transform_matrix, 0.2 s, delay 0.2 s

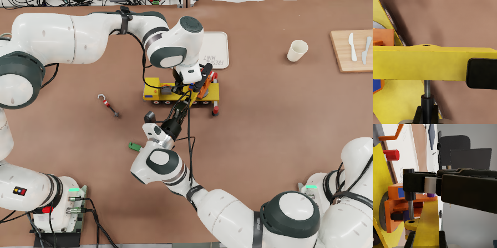R 333 11 149, 86 -48 -15, 13 -8 99, 27. L 396 46 129, -10 14 -99, -89 44 15, 12. Camera -86 10 1033, 35 1 -94, -1 -100 -1
right matrix: 0.485 0.129 0.865 0.333 0.874 -0.076 -0.479 0.011 0.004 0.989 -0.150 0.149; gripper: 0.027
left matrix: -0.452 -0.887 -0.096 0.396 -0.888 0.438 0.138 0.046 -0.081 0.147 -0.986 0.129; gripper: 0.012

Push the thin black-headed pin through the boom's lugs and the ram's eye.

right matrix: 0.485 0.129 0.865 0.333 0.875 -0.075 -0.479 0.012 0.004 0.989 -0.149 0.149; gripper: 0.000
left matrix: -0.452 -0.887 -0.099 0.391 -0.889 0.437 0.138 0.036 -0.079 0.151 -0.985 0.128; gripper: 0.000
